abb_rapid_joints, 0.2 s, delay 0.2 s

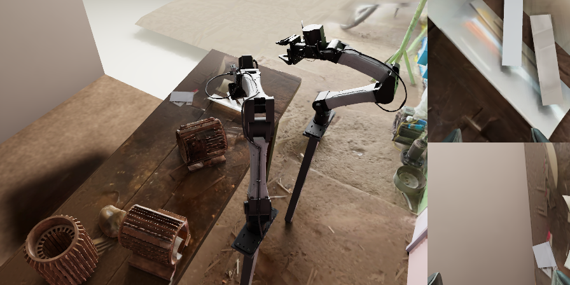R joints 2 35 45 -32 15 94, 256 -343 290, 91 -22 -36, -36 6 -93, 60. L joints -55 125 112 -42 -8 -11, 342 -136 147, 44 -39 -81, -66 -75 0, 37. Camera -186 859 1093, 37 -56 -75, -84 -54 -1
T_ROB_R: MoveAbsJ [2.2,35.3,44.9,-31.6,14.7,94.0], vmax, fine, tool0;
T_ROB_R: g_MoveTo 59.5;
T_ROB_L: MoveAbsJ [-55.0,125.1,112.0,-42.0,-7.9,-10.7], vmax, fine, tool0;
T_ROB_L: g_MoveTo 37.4;

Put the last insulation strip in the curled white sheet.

T_ROB_R: g_MoveTo 59.9;
T_ROB_L: MoveAbsJ [-55.0,125.3,113.0,-42.2,-7.6,-10.5], vmax, fine, tool0;
T_ROB_L: g_MoveTo 37.8;
